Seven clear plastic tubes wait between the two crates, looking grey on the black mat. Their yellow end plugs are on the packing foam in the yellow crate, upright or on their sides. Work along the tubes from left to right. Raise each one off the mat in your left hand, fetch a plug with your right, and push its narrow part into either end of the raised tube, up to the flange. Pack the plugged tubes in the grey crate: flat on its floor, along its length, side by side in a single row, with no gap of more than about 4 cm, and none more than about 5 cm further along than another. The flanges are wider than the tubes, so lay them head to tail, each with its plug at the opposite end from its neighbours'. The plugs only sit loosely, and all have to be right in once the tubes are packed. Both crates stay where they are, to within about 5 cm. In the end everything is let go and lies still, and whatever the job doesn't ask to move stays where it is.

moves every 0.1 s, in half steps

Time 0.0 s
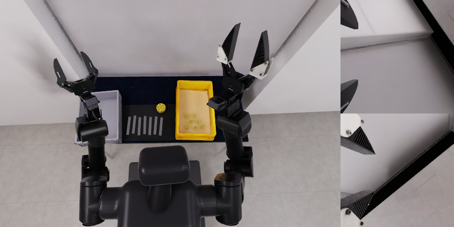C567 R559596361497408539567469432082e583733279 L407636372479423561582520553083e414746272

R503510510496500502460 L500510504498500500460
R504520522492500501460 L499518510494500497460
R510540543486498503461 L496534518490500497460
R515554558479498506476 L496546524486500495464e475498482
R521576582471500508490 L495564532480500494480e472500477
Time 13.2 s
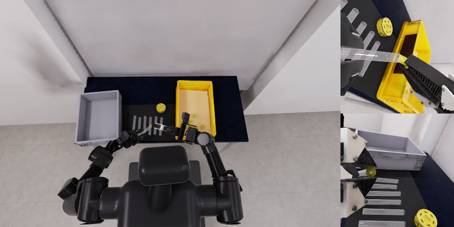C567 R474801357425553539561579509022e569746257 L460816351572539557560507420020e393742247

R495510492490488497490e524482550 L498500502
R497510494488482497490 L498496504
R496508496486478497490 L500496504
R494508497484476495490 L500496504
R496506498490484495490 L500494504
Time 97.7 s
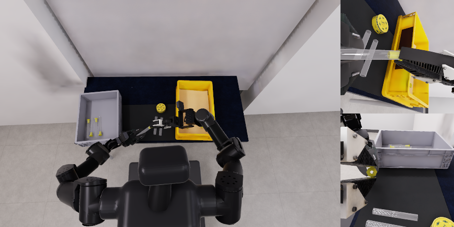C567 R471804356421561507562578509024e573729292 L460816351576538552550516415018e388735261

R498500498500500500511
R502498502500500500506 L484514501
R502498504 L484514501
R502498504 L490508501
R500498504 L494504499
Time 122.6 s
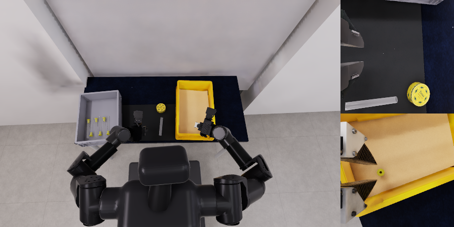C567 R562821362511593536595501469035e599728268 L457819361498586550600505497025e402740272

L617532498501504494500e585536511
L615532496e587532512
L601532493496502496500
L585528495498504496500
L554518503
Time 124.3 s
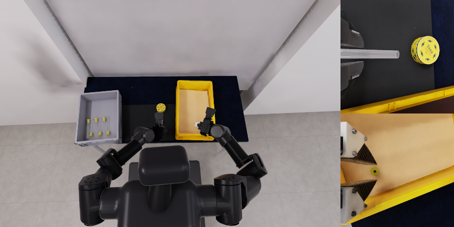C567 R564831367512593536595500469035e595730271 L487837367503586551600500493025e430745281

R498536518 L496540522
R499530516 L497532516e520486524
R497520514 L497522512e510488519
R497512510 L495514510
R496508504 L500510500
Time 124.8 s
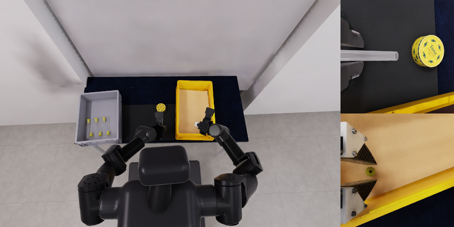C567 R565837369512593536595500469035e591731274 L487843370503586550600501494025e436743286

R496508496 L500506496
R496506496 L502504496
R496504496 L502504496
L502504496
L500502496
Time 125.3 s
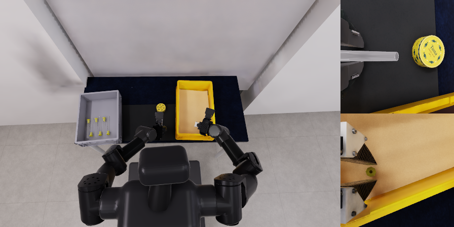C567 R565838369512593536595500469035e591731274 L487844371502586550600501494025e436743286

L502502496
L502502496
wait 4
R498500500500500500492
R500500500500500500492
R500500500500500500494
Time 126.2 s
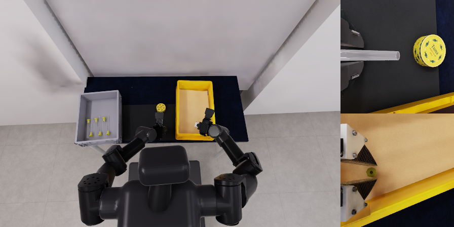C567 R564838369511593536595500469031e591731274 L487844370502586550600501494025e436743285

hold
hold
hold
hold
R500500498500500500481 L500500500500500498483
R500500498500500500481 L500500500500500498483
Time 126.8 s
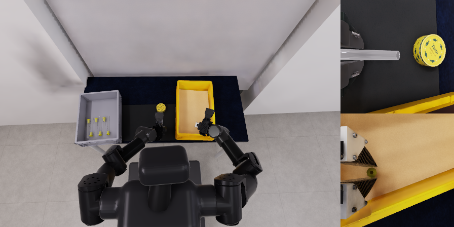C567 R564838369511593536595501469024e591731274 L487844370503586550600500494020e436743285

R502500500500500500485 L498500500500500500487
R502500500500500500487 L498500500500500500490
R502500500500500500487 L500500500500500500490
R502500500500500500487 L500500500500500500490
R500490498 L500490498
R500482496 L500482498
R488466495 L497468494502504498490
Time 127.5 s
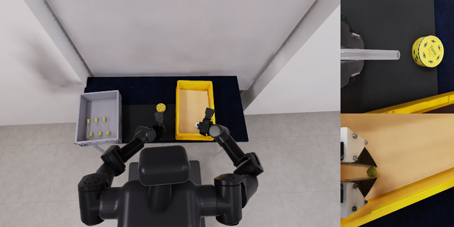C567 R564835368511593536595500469023e592731273 L486841370503586551600500493019e432743284

R481454490500498504490 L495458490504508498490
R455440492501494510490 L485450485508514497490
R443434491503494512490 L483444483513520493490
R416436493504492518490 L470450475519528494490
R402440492504490520490 L468452471523534492490
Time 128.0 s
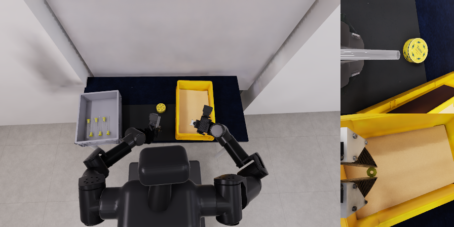C567 R549820367499592538596512474023e596729270 L480829366516579559597498476018e412742278

R396444493504488522490 L467458469523534492490
R392446495506488527490 L468460471523534492490
R392456497507488531490e491512489 L470468471521534492490
R396466497507486533490e489512489 L468474473521534492490
R400476497505484537490 L472482476523534492490
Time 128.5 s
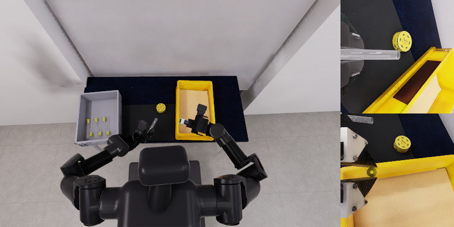C567 R522808366470586542591539486023e595731269 L472820360542563565584499446019e391735269

R404480500507484539490 L470490477523534494490
R406478500507484539490 L470498477521534494490
R402476496507484539490 L466498481521532494490
R398468497507484537490 L464498481521530494490
R394464495507486535490 L464498481521530494490
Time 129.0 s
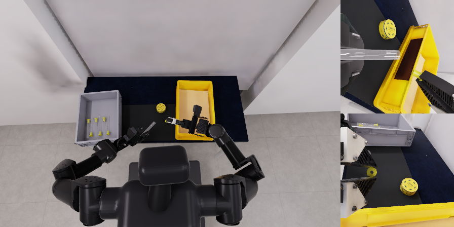C567 R497801366437566540573568502023e592733269 L465816354566546559564507423019e385731264

R400470493505488531490 L465500483518528496490
R409482490504490524490 L469502487516524497490
R431496490503494514490 L481502492512516499490
R447504491501496508490 L484504497508508499490
R466508493 L494500499504504498490
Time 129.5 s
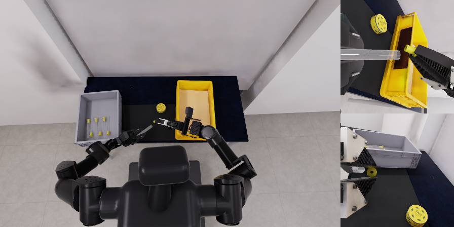C567 R480799364425555537562578509023e586736270 L460816351577537552551515415019e387733264

R478508494 L496502500
R488502499 L500500500
R494500497
hold
hold
R495498490
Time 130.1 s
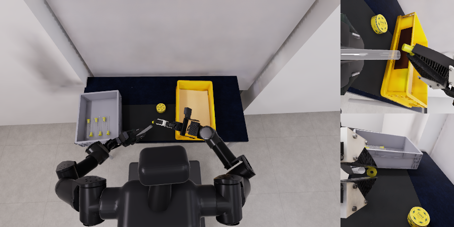C567 R478799363425554537561579509023e584737270 L460816351577537552550515415019e387733264

R492498479500500498490
R490502473
R490504475
R491508483
R493510489
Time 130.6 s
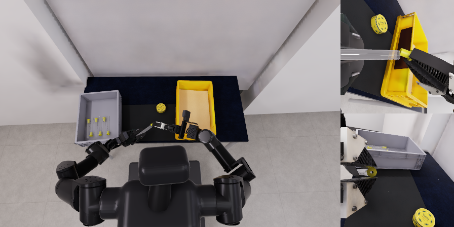C567 R476800359425555538562578509023e585738267 L460816351577537552550515415019e387733264

R493506493
R491504491
R495504490
R497504486
R495502484
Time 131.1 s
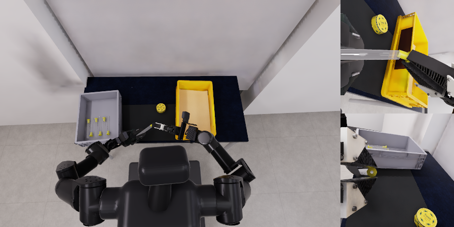C567 R475801357426555538562578509023e584738266 L460816351576538552550515415019e387733264

R493502483
R493504489498498500490
R495506492496494500490
R493504493492488499490
R490502497488484499490 L500498504
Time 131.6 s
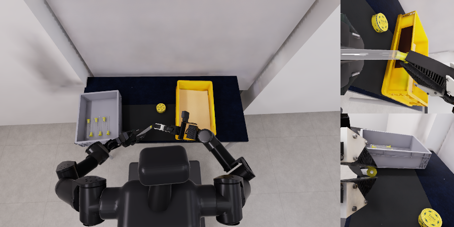C567 R475802356425556534562578508023e584738268 L460816350577538552550515415019e387733264

R490500501486480499490 L499498506
R490500505486478497490 L499498506
R487500507486478497490 L497496506
R487500509486480497490 L495496506
R487500509488484497490 L496498504
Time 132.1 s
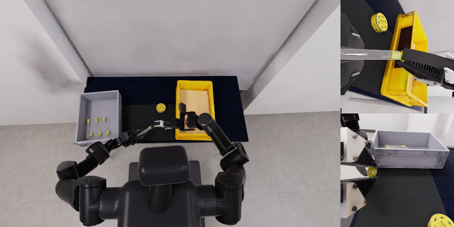C567 R473803356421561511562578508023e577731287 L461816351577537552550515415018e387734264

R487500507492488497490 L498498504
R486504501496492500490
R484506499
R490506497 L500504496
R494504495 L504502496
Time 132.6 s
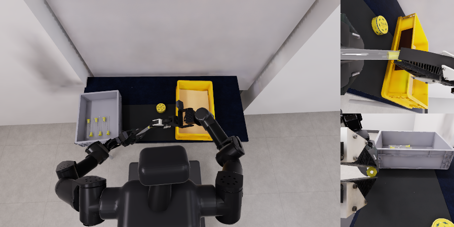C567 R470804357421561506562578509023e572728293 L459816352576538553551516415018e387733264

R498502496 L506500495
R498502496 L504500496
R498502496 L504500496
R498502496 L504500496
R498500496 L504498496
R498500496 L504498498
L504498498
L504498498
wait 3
R498500498500500500514
R498500498500500500514
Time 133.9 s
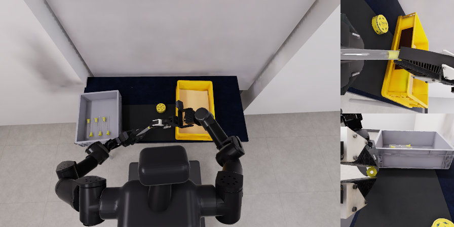C567 R470804356421562506562578509027e572728293 L461815351577537552550515415018e387733264

R498500498500500500511
R502500502500502500506 L486512503
R502498504 L484512503
R502500504 L490506501
R502500504 L494502501
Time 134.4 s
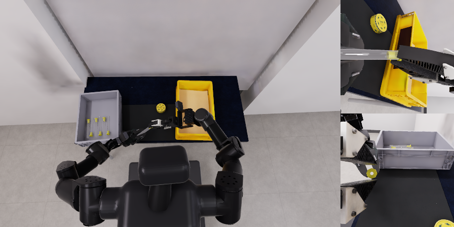C567 R470804356421561506562578509035e572728293 L460816351577537552550515415018e387733264

R502500504
R502500502
R502498502
R512492503 L498500502
R518484502 L496500502498498500490
R536476501 L485496507492490501490
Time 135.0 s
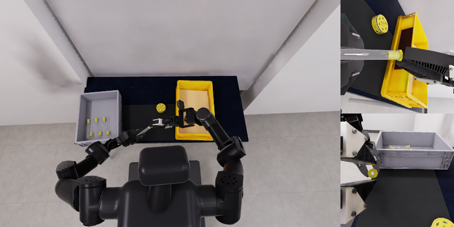C567 R472802356421561506562578509035e575728292 L459816352575539553552514416018e386732264

R548472500 L475490510488484501490
R566470502 L465482513484476501490
R574468500 L456482516478468500490
R585472497 L452480516476466500490
R587476495 L454476516476466500490
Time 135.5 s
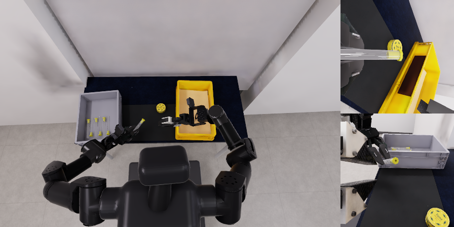C567 R488793356421561506561579509035e585724290 L446813357558551564574501432018e377724261

R579482495 L450476518474464500490
R569484496 L450474522474464500490
R549488496 L444474525476464502490
R534492497 L438478525476464502490
R516496497 L428484526476464502490
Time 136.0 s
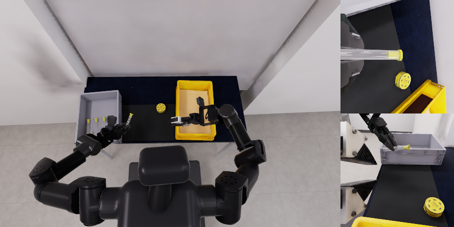C567 R501790355421562506562578509035e593721287 L429809363534568565592488464019e372715261

R506498499 L418488525476462502490
L405492526476462502490
L395498527476462502490
Re508490503 L399510527478466502490
Re510488503 L412520524480468502490e516518521
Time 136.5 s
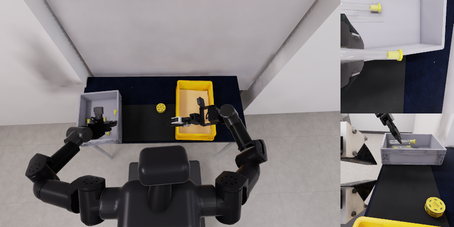C567 R501790355421561506561578508035e593720287 L407809368514581557599485496019e371712265

R504498502 L439540515486476503490e524530520
R500496504 L455556510490484501490
L478584498492492499490
L488592499
L496592496
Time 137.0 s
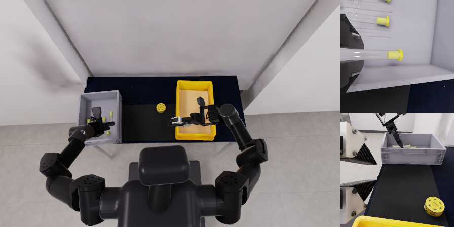C567 R501790355421562506562578509035e594719288 L398827371507585552599486510019e380722271

L495588492
L497570494
L497556494
L496534498
L498520498
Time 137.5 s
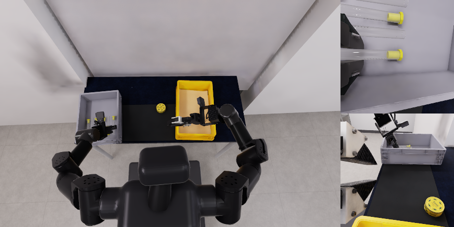C567 R501790355421562506562578509035e594719288 L398841370507586551598486510019e387729274

L498508502502500502514
L502504500500500500507
L502504498
Re506492503 L502502498
Re506492503
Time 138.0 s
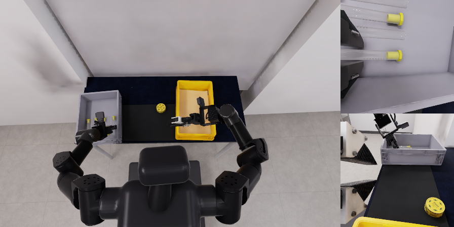C567 R501790355421561506562578508035e594718288 L397842370507586551598486510025e388729275

R504500500
hold
hold
hold
hold
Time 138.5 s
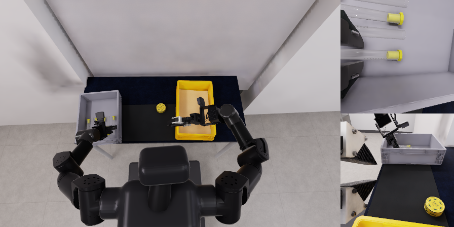C567 R501790355421562506562578509035e595718288 L397842370507586551598486510025e388729275

hold
hold
hold
L500496500
L500490500
L496474498
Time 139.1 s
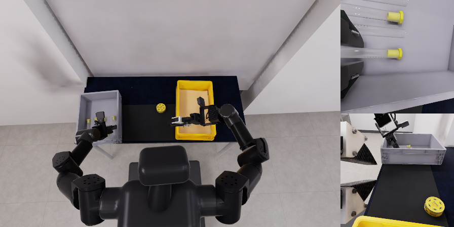C567 R501790355421562506562578509035e595718288 L398840370507586551598486510025e386728274

L494460495
L493436489
L493420485
L482406474500502504500
L479404460499502506500
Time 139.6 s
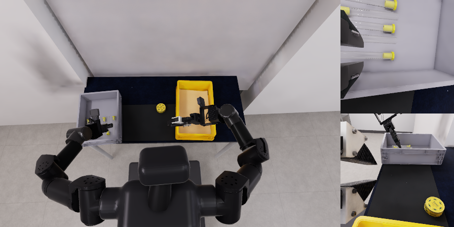C567 R501790355421562506562578509035e595718288 L395824367505586550599487511025e376719268

L467412441497502508500
L462422426495502512500
L460442426493502513500
L466454433495502512500
L474470450497502508500
